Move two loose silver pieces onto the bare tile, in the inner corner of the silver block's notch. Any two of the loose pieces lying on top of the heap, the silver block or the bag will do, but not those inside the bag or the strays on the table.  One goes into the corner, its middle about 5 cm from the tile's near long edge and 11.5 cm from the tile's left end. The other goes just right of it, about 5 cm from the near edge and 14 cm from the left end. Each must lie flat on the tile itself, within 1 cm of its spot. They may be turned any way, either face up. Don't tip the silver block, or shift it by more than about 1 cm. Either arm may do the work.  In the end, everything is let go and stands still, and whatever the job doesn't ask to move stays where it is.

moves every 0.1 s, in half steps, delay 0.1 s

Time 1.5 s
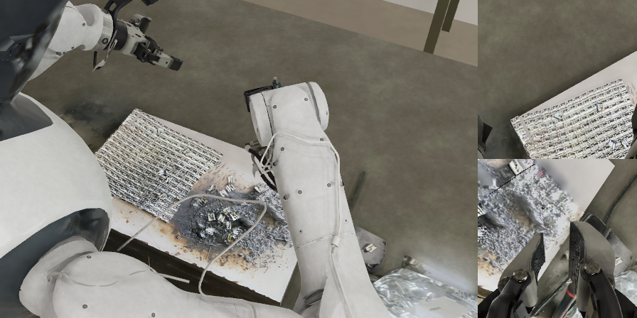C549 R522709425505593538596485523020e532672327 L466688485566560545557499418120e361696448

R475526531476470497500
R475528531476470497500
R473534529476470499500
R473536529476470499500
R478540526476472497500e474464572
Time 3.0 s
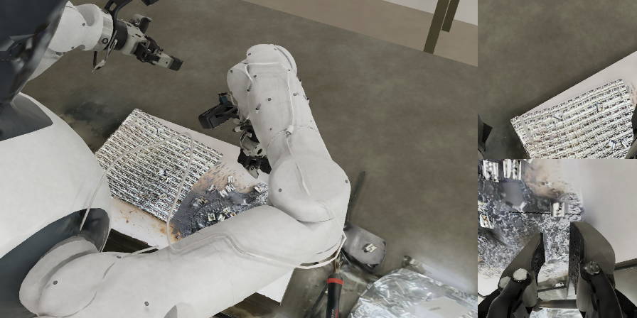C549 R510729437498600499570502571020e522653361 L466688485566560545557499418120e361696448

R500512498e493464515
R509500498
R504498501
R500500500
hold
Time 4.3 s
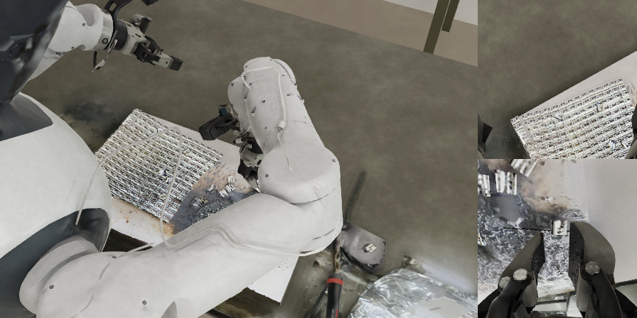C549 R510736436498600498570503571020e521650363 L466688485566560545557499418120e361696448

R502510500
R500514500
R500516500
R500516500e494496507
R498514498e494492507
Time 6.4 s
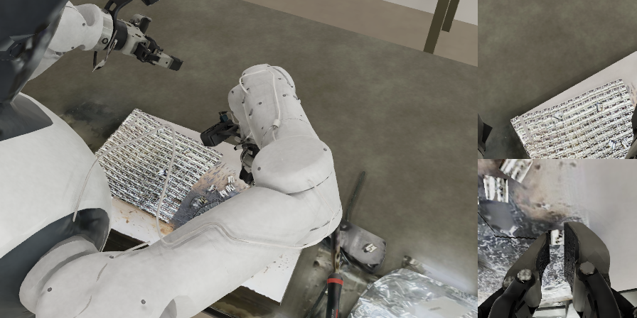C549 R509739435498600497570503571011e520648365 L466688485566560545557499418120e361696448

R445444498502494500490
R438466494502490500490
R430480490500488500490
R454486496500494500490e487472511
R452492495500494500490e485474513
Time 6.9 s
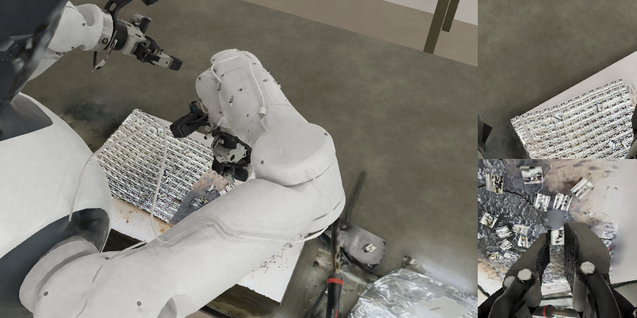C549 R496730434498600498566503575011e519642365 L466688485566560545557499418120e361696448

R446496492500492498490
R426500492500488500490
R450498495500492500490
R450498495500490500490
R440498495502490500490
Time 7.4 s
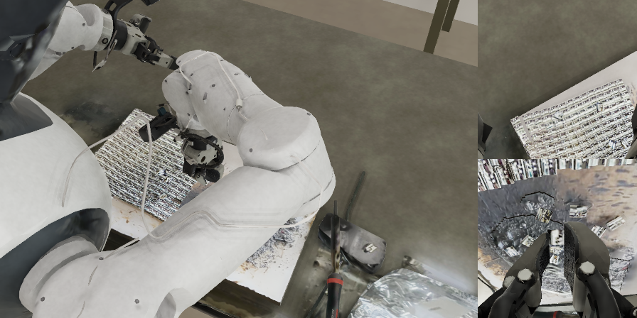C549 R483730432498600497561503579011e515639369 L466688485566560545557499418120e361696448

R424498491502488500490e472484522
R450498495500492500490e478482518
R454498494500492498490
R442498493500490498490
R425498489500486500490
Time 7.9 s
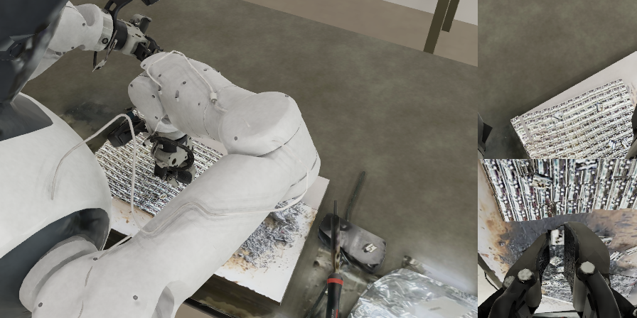C549 R466730431499600498554502584011e510637373 L466688485566560545557499418120e361696448

R450498493500492500490
R450500493500494500490
R438500492500492500490
R423500489500488500490
R448500492500494500490
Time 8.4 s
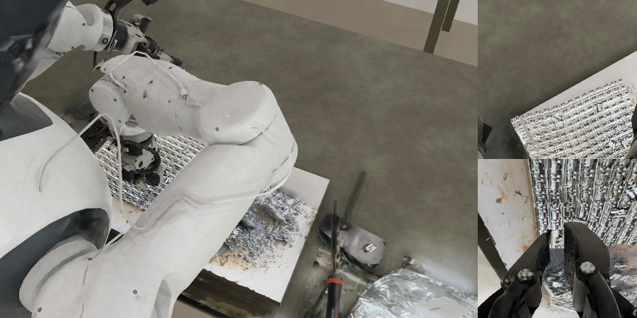C549 R451730429500600498547502588011e503638378 L466688485566560545557499418120e361696448

R454512494500496502490
R454522494
R452524493500496500490
R464520496
R478514499
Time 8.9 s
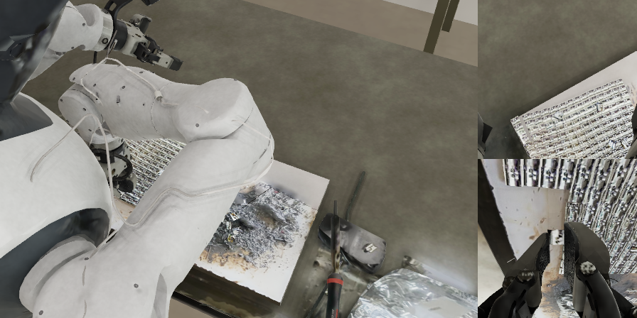C549 R440734427499600498545502590011e496641382 L466688485566560545557499418120e361696448

R490516500
R496520501
R498520500e502528500
R498516500e504528499
R494514499
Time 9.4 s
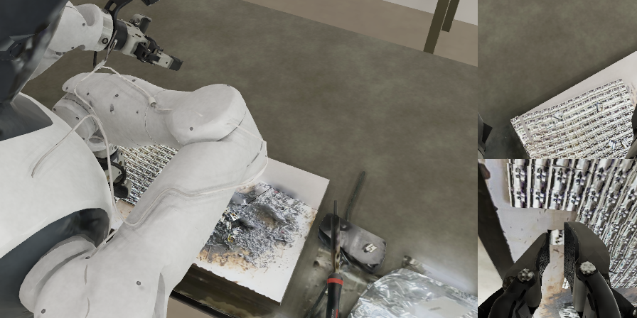C549 R438738427500600498544502590011e494644383 L466688485566560545557499418120e361696448

R498514502
R500514502
R498514500
R500508500
hold
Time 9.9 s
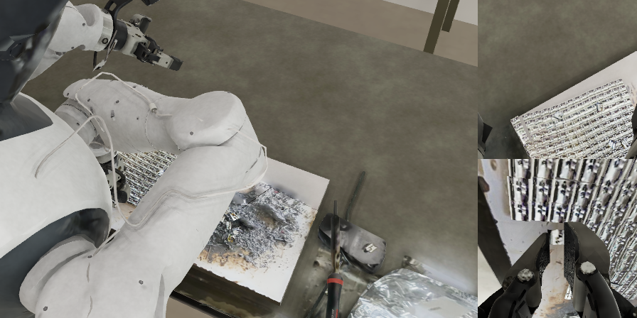C549 R437741427499600498544502590011e494647384 L466688485566560545557499418120e361696448

hold
hold
R502500502500500500514
R502500502500500500511
R500500500500500500508
hold
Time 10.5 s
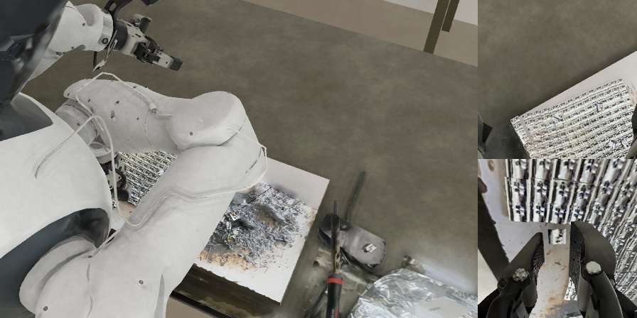C549 R438741427499600498545502589021e495646383 L466688485566560545557499418120e361696448

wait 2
R513468497500494500500
R526436494500490500500
R550442497502484500500
R563464494502476500500
R568476491500476500500
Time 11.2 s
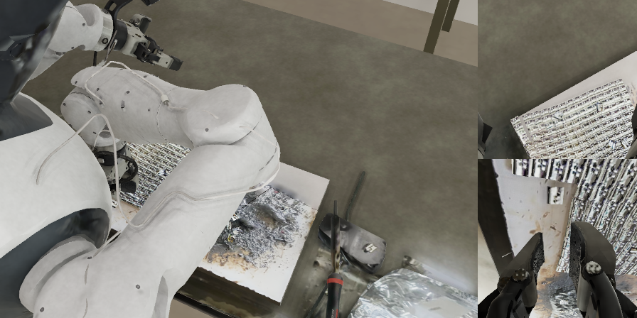C549 R444732426499600498535502594021e500641380 L466688485566560545557499418120e361696448

R568486489500476500500
R572494490500474500500
R564498488500478498500
R564498490500480498500
R569498487498474500500
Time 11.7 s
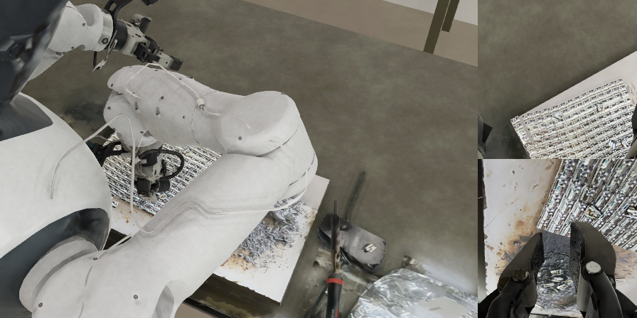C549 R461730423500600498512502599021e511637372 L466688485566560545557499418120e361696448

R564500490498478500500
R562502489500480500500
R562504487500480500500
R556504488500484502500
R543504489500488502500
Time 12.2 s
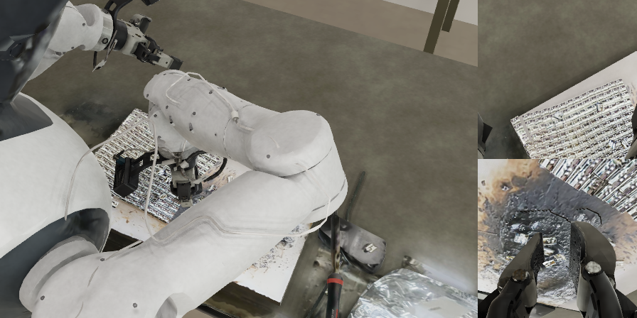C549 R477730420501600497490503599021e519637364 L466688485566560545557499418120e361696448

R522502495
R513508497500498500500e501490496
R515512497500496500500e498488500
R521512497
R517510498
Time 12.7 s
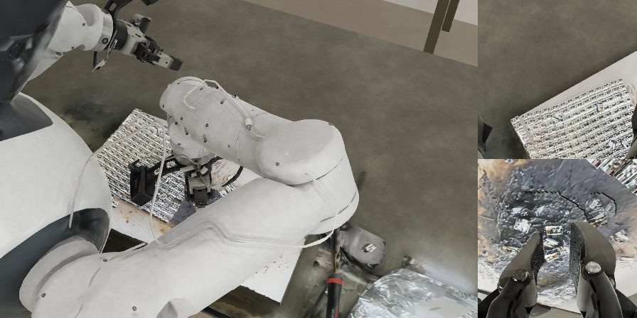C549 R483733419501600497485503599021e522637361 L466688485566560545557499418120e361696448

R513510499500498500500
R513510499e495484503
R511508498e493476505
R518506502
R512506501
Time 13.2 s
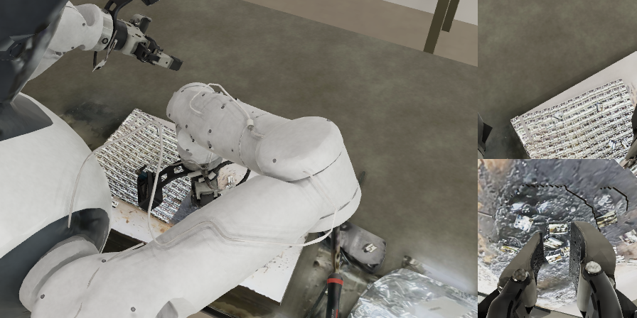C549 R486735418501600497483503599021e522636361 L466688485566560545557499418120e361696448

R506502499e495486503
Re493484505
R505498503
hold
hold
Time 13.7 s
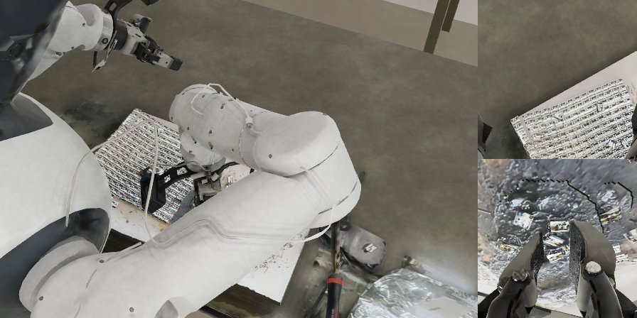C549 R487736418501600497484503599021e521634361 L466688485566560545557499418120e361696448

hold
R500506502500498500500
R500512502
R498514500
R500514498500498500500e485482513
R500514498e482474516
R508512500498496498500
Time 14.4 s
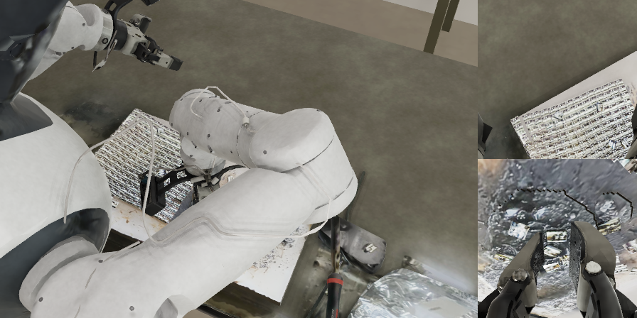C549 R486739418500600497482503598021e520634363 L466688485566560545557499418120e361696448

R504508501
R500504498e490488508
Re490486506
hold
hold
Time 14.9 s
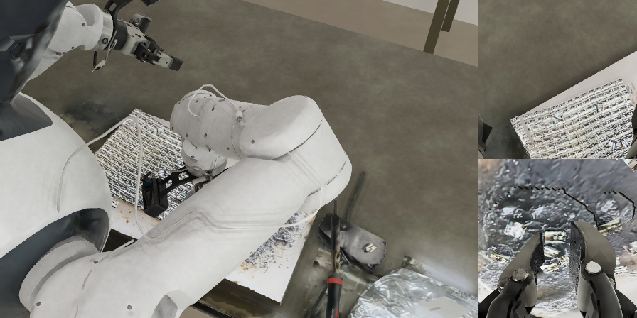C549 R487740419501600497481503598021e518631364 L466688485566560545557499418120e361696448

hold
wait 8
R500502498500500500486
R500502498500500500486
R498502498500500500492
R498502498500500500494
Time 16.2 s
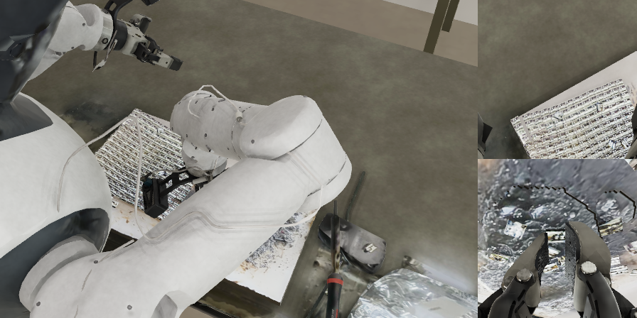C549 R487740419501600497481503598013e518631364 L466688485566560545557499418120e361696448

R498502498500500500494
R498500498498500500494
hold
hold
hold
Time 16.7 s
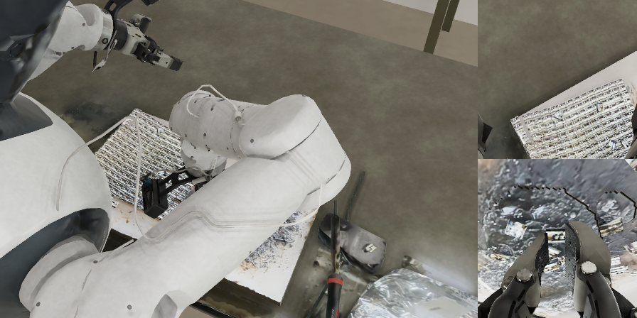C549 R487740419501600497481503598013e516629365 L466688485566560545557499418120e361696448

hold
R488472499500506502490
R475444501500510502490
R456442515504518499490
R438458519504524499490e449448525
R448474511502518498490e458462523
R452486512503520497490
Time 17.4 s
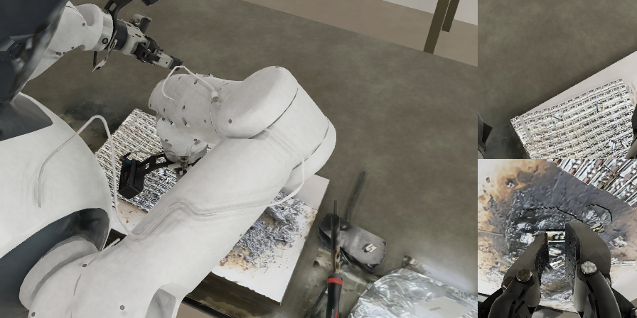C549 R477731419499600496497504600013e511622367 L466688485566560545557499418120e361696448

R438492513502528498490
R450494511502518500490
R452494514502518500490
R439494515502528498490
R450494511502518500490e490520516
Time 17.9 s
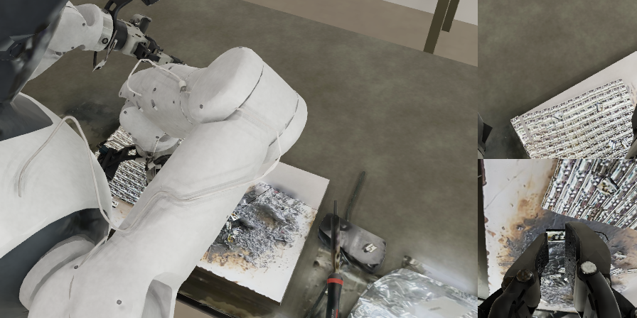C549 R462730420500600497522503597013e503621373 L466688485566560545557499418120e361696448

R452496512502516500490e499530514
R435500516503528503490
R440498511502520502490
R455510508502512500490
R459522511502514500490e494548517
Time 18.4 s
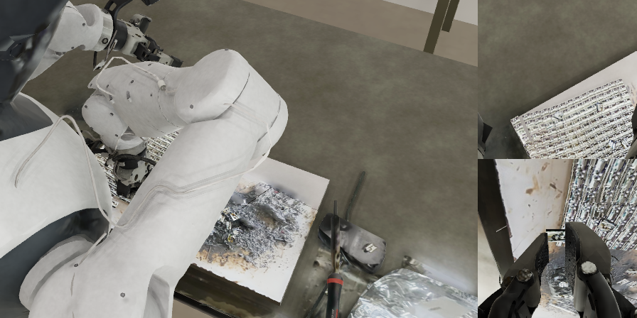C549 R451731422500600498538502592013e498626378 L466688485566560545557499418120e361696448

R459524507502512502490e498556516
R461518508501510504490
R478508507
R488510506
R495514505e510536500
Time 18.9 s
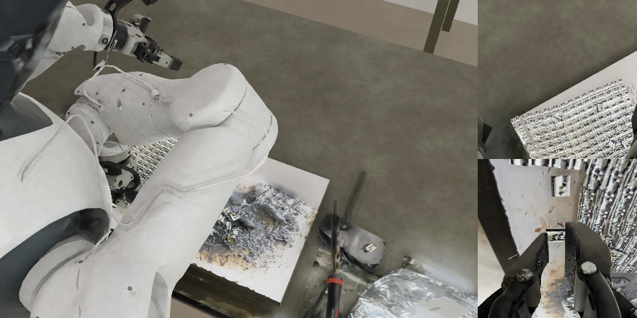C549 R445736423499600498544502590013e497634381 L466688485566560545557499418120e361696448

R497514505e515542499
R491510504
R494508507
R496510507
R497512505e506530499
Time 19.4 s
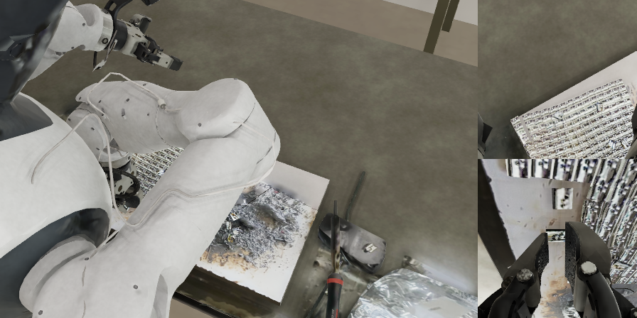C549 R444740423499600498544503590013e498640381 L466688485566560545557499418120e361696448

R497508505e511532496
R495500505
R497500505
R499500504
R499500504
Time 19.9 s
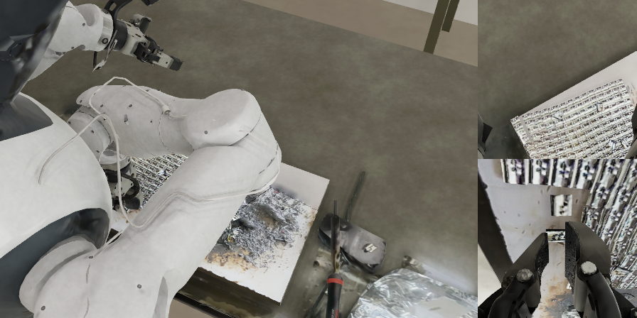C549 R444741423500600498544502590013e499644381 L466688485566560545557499418120e361696448

R499500504
R499500504
R499500504
R499500504
R499500504
R499500504
R499500504
R499500504
R499500504
R499500504502500500514
R499500504502500500507
R499500504
R501500504
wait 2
R501470504503502505500
R501442504506502510500
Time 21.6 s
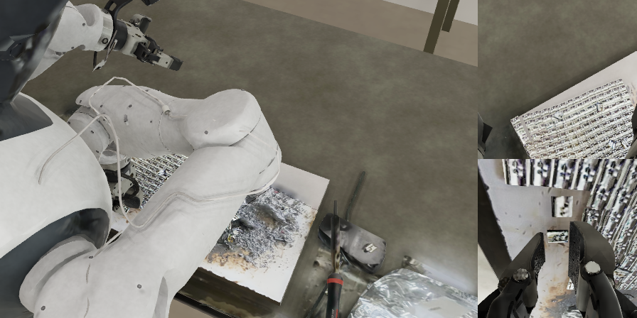C549 R444740423498600498544503590019e502643379 L466688485566560545557499418120e361696448

R503424507512500519500
R503426505517500526500
R507428504518502531500e578498436
R508428502520500531500e575508431
R506434501516502528500
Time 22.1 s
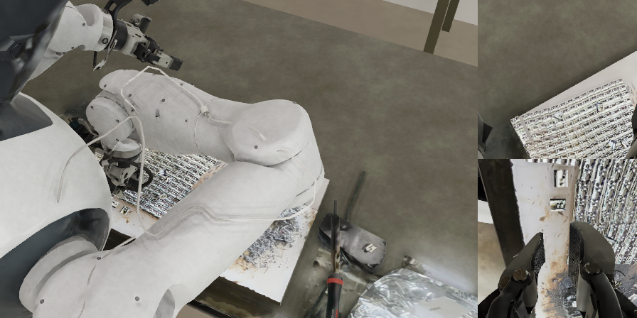C549 R445722423476596511544501590019e515639369 L466688485566560545557499418120e361696448

R506438499513502523500
R505460503510500512500
R503482505
R499494504
R499494506
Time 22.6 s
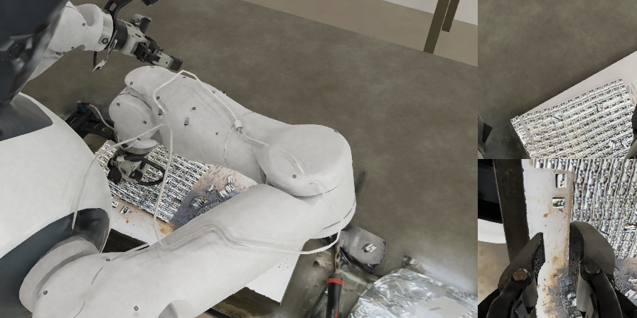C549 R446716422467593516544501590019e523639360 L466688485566560545557499418120e361696448

R499494506
R501494504
R502496502
hold
hold
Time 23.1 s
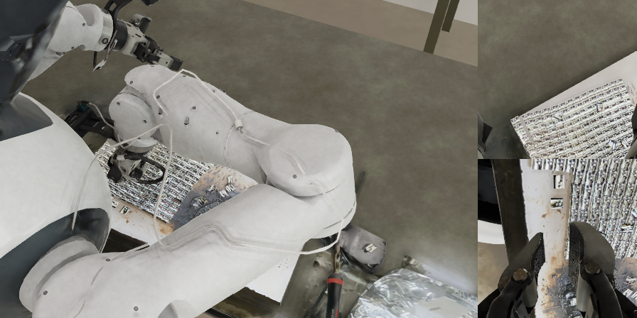C549 R446715423467593516544500590019e523639360 L466688485566560545557499418120e361696448

hold
hold
hold
hold
hold
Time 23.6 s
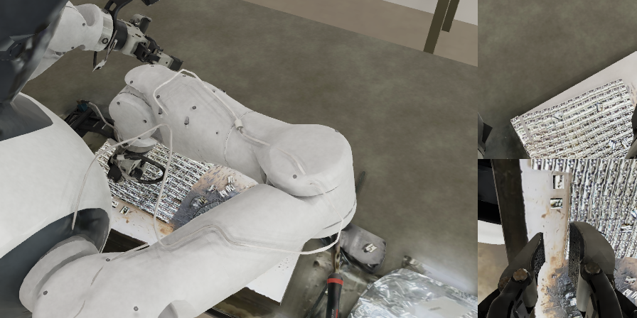C549 R446715423467593517544500590019e523639360 L466688485566560545557499418120e361696448

hold
hold
hold
hold
hold
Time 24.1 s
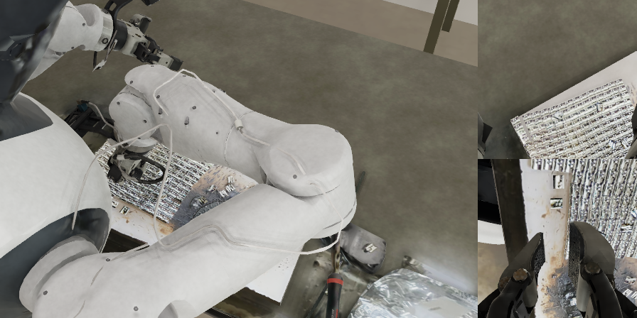C549 R446715423466593517544500590019e523639360 L466688485566560545557499418120e361696448

done
